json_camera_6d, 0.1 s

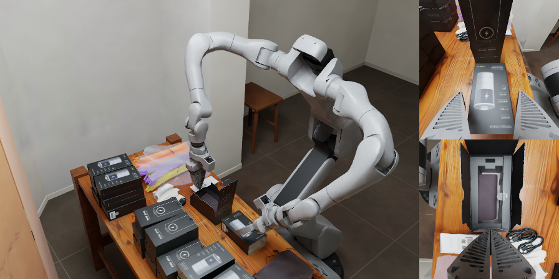R -51 218 1922, 0 83 56, -75 37 -54, 0. L 162 355 1708, -40 32 86, 80 -34 49, 114. Base. Head 0 49. Camera 1353, 0 -83 -56
{"right": {"position": [-0.051, 0.218, 1.922], "rotation": [0.659, 0.422, -0.623, -0.753, 0.372, -0.544], "gripper": 0.000}, "left": {"position": [0.162, 0.355, 1.708], "rotation": [-0.444, -0.888, 0.121, 0.804, -0.336, 0.491], "gripper": 0.114}, "base": [0.000, 0.000, 0.000], "head": [0.000, 0.859]}

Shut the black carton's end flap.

{"right": {"position": [-0.047, 0.225, 1.921], "rotation": [0.659, 0.422, -0.623, -0.753, 0.372, -0.544], "gripper": 0.000}, "left": {"position": [0.162, 0.355, 1.708], "rotation": [-0.444, -0.888, 0.121, 0.804, -0.335, 0.491], "gripper": 0.114}, "base": [0.000, 0.000, 0.000], "head": [0.000, 0.858]}
